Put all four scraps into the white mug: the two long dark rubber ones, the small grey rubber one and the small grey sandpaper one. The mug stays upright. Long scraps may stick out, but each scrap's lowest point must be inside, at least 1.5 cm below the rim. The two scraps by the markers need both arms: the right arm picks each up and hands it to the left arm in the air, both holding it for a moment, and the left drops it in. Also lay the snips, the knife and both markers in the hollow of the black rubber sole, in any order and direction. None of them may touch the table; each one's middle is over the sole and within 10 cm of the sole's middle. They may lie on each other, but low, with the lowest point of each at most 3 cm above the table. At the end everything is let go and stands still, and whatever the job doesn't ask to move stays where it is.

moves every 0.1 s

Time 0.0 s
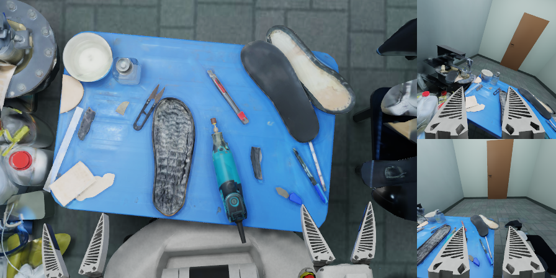C585 R556815240495536593600503505119e548767078 L429815231494536593593468518119e455767070

R494505510498496500460
R488511520497493499460
R478516536496488499460
R473521546494484499460
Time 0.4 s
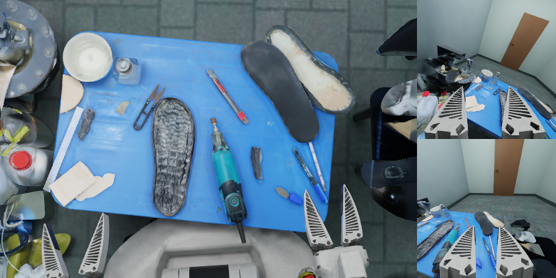C585 R551822249484543589599503517054e554783089 L429815231494536593593468518119e455767070

R471521552494483498460
R471519554495483497484
R470519553495484496500
R470519552495485496500
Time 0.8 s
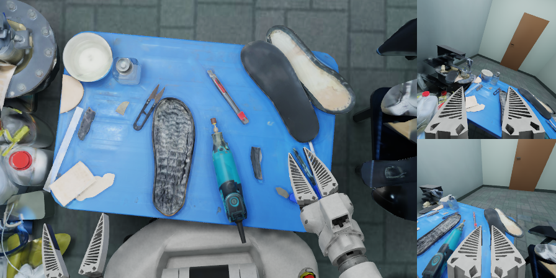C585 R538833268466552578592502539025e568807121 L429815231494536593593468518119e455767070

R466519548494487496500
R465521546494489495500
R463520544495492495500
R463520542495494495500
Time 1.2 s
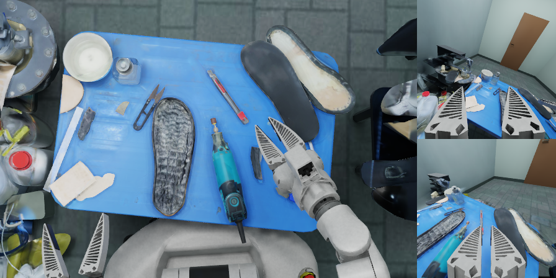C585 R521844283458562566585502552025e571812151 L429815231494536593593468518119e455767070

R464519542495495495500
R465519542495496495500
R471517536496497496500
R478515529498498497500e492492537
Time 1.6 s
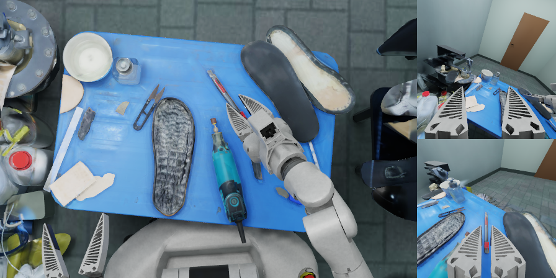C585 R506854296458569559582501558025e566811171 L429815231494536593593468518119e455767070

R487513519499499498500e498494521
R494510513
R497505506
R498500503
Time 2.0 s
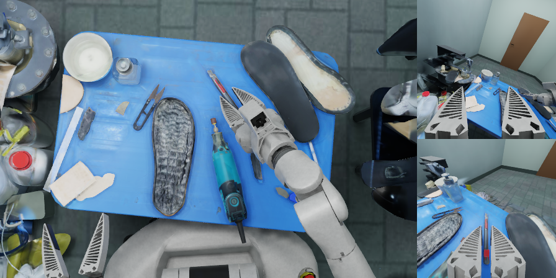C585 R504858299458570558581501558025e565810176 L429815231494536593593468518119e455767070

R499498502
R499499501
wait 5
R500502501
R500504501500499500500
R500506500
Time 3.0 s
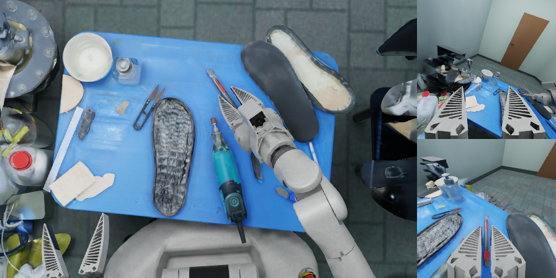C585 R503859300458570558581500559025e565810176 L429815231494536593593468518119e455767070

R500505500
R500506500
R500505500
R500505499
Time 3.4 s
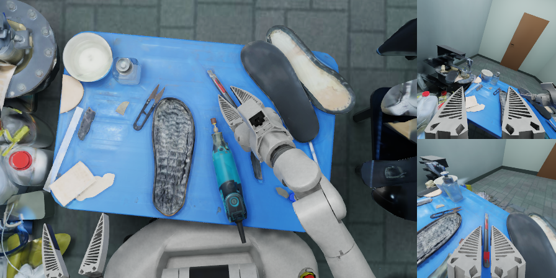C585 R503860300458570558581500559025e565810176 L429815231494536593593468518119e455767070

R500506499
R501506499e506499501
R501505498e506499501
R503503500
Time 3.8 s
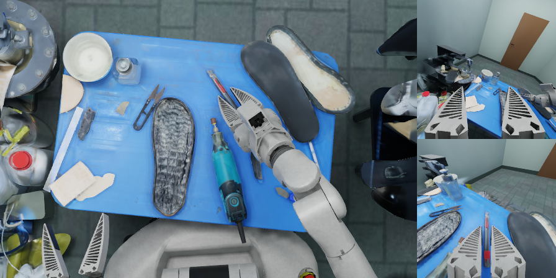C585 R503862300458570558581500559025e566810175 L429815231494536593593468518119e455767070

R501502500
R500503500
R500503500
R500503499
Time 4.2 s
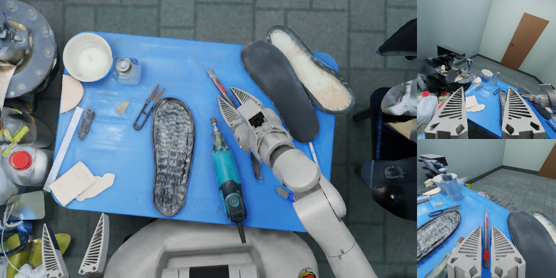C585 R503862300458570558581500559025e566810175 L429815231494536593593468518119e455767070

R500503499
R501503499
R501504499
R501505499
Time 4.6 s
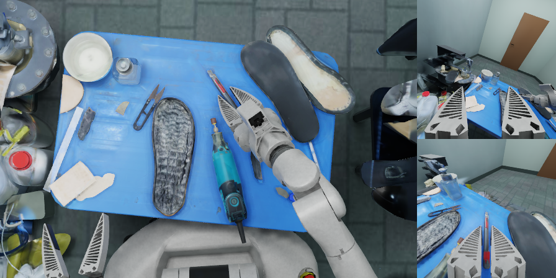C585 R503863300457569558581500559025e566810175 L429815231494536593593468518119e455767070

R501505499
R501504499
R501504498
R501504498e506499501
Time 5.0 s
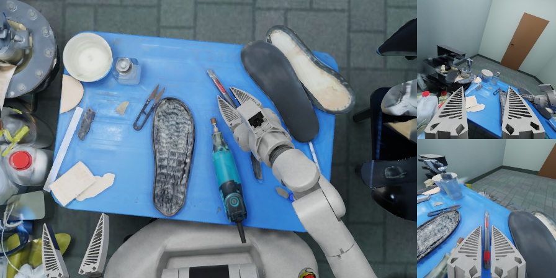C585 R503864300457570558581500559025e566810175 L429815231494536593593468518119e455767070

R502505499e506499501
R503503501
R500500500
R500500500
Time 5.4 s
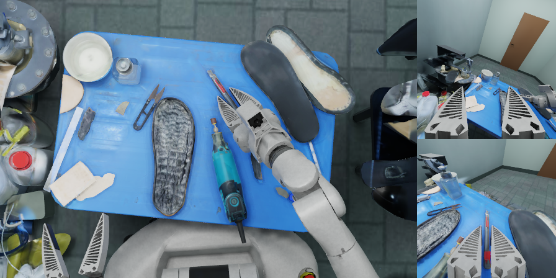C585 R503864300457569558581500559025e567809175 L429815231494536593593468518119e455767070

hold
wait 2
R501502499
hold
R500501499499500500486
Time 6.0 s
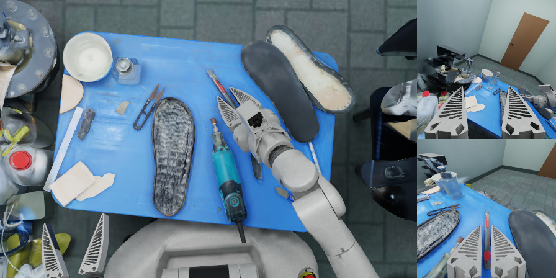C585 R503865300458570558581500559021e567809175 L429815231494536593593468518119e455767070

R500501500499499500486
R500501500500499500494
hold
hold
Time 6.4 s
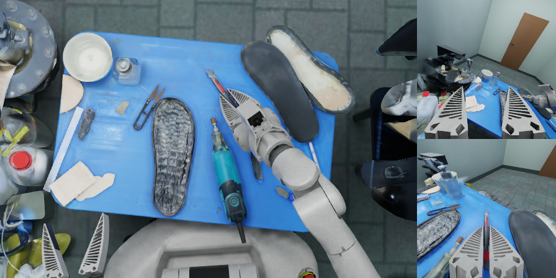C585 R503865300457570557580500560014e568809176 L429815231494536593593468518119e455767070

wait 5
R500490499501500501495
R500479499503500502509
R501462501506501504500
R500452500507501506500
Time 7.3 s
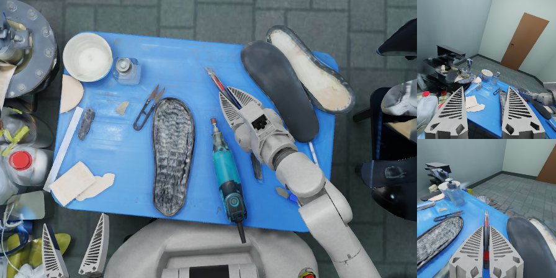C585 R502853301454564562580501559014e568810173 L429815231494536593593468518119e455767070

R496451497507504508500
R492454495505507510500
R482474490500511513500
R478491489497515514500
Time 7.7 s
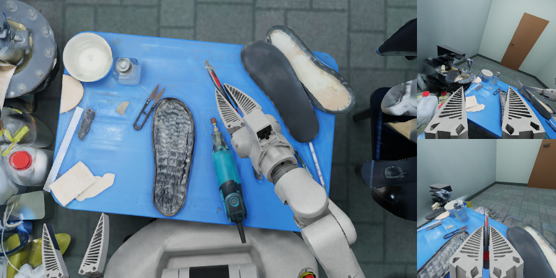C585 R499839299454554571587510549014e560812165 L429815231494536593593468518119e455767070

R474505486494517515500
R474510486493517515500
R475513484493517515500
R475516480493516515500
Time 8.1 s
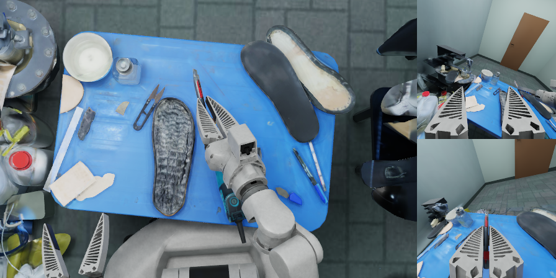C585 R488843293460552576591532526014e539812151 L429815231494536593593468518119e455767070

R477522470490514513500e464488462
R479526462487512512500
R484523465489507509500
R489519470491504507500
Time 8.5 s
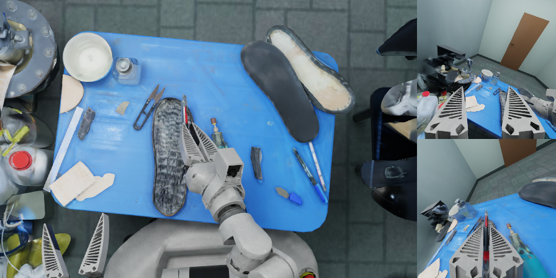C585 R480852280462558572588547508014e529808138 L429815231494536593593468518119e455767070

R495516481494503504500e504499489
R497515488496502502500e511503494
R502513495
R502508497
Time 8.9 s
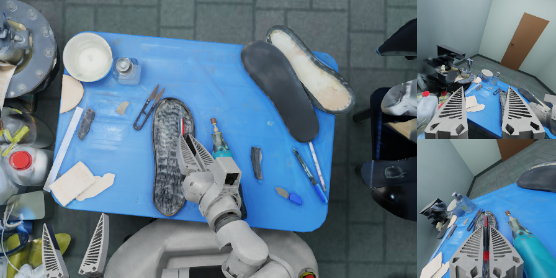C585 R479858275462561570587550504014e530808135 L429815231494536593593468518119e455767070

R501503499499500501514
R501501500500500501508
Re504502502
hold
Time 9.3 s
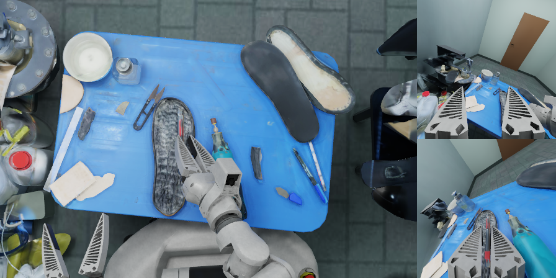C585 R479858274461560570586551504022e531808135 L429815231494536593593468518119e455767070

R502500502
R501499502
R501498502
R501499502
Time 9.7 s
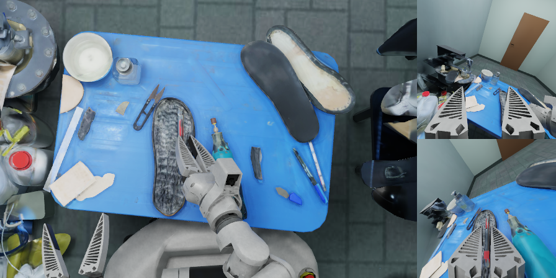C585 R479859274461560570586550504022e531808135 L429815231494536593593468518119e455767070

R501499502
hold
hold
hold
R501487500505502498500 L501506511499505502460
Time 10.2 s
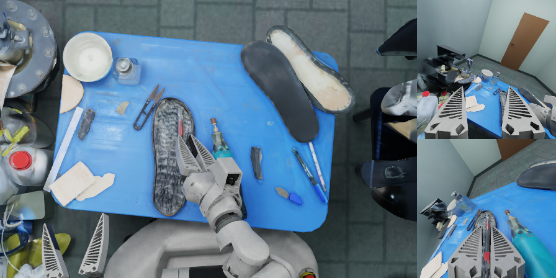C585 R479857275462559571586550504022e532808134 L428816232495536593594469517109e453769071

R501474500510503497500 L502511522498510504460
R512460497516502495500 L508517541498517506460e437559535
R525452495519501492500 L511521553498522509460e419563552
R542470490511494489500 L515522556498525511464
